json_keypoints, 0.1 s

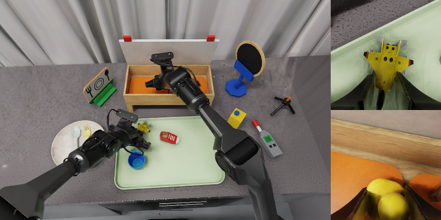R 523 -1 103, 62 18 -76, 24 -97 -4, 38. L 331 99 26, 51 -28 -81, -47 -88 1, 22. Camera 4 -2 722, 53 0 -85, -2 -100 -1
{"right": {"points": [447.7, -22.4, 194.1, 515.7, 27.7, 104.0, 529.5, -28.9, 101.8]}, "left": {"points": [269.6, 133.3, 123.3, 321.2, 80.7, 26.3, 341.2, 118.0, 25.8]}}

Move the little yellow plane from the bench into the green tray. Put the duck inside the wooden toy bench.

{"right": {"points": [453.5, -25.6, 189.6, 524.9, 21.8, 101.4, 537.2, -30.6, 99.6]}, "left": {"points": [269.8, 133.6, 123.3, 321.4, 81.1, 26.3, 341.2, 118.2, 25.8]}}
